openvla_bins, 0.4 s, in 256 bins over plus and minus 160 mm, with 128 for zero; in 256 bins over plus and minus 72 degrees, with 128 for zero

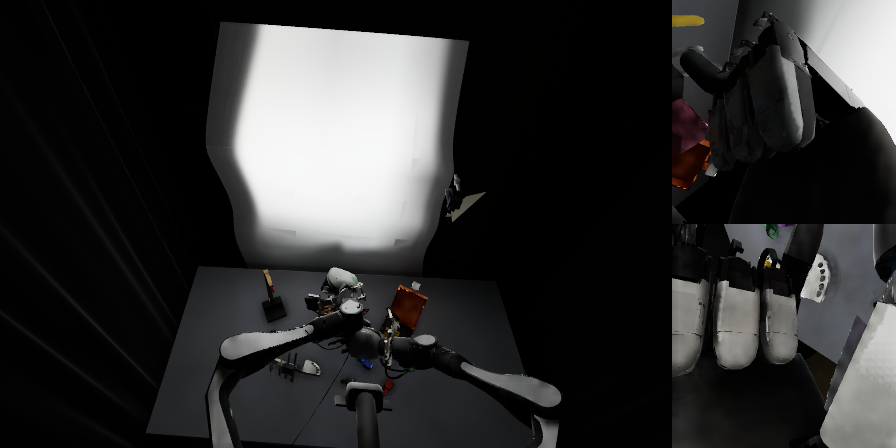R 79 338 1098, -12 27 95, 99 6 10, 34, tips 31 105 75, 33 45 81, 25 75 10, 40 75 -2, 55 74 -17. L 3 254 1120, 26 63 73, -5 -74 67, 33, tips 34 -103 70, 35 -43 72, 16 -73 11, 30 -72 -4, 44 -72 -18. Camera 1166, 3 -68 -73

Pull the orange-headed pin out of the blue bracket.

129 134 149 129 127 127 106 128 128 128 128 128 128 128 128 128 128 128 128 128 128 128 127 128 128 128 127 127 20 128 133 127 128 124 127 128 128 128 128 128 128 128 128 128
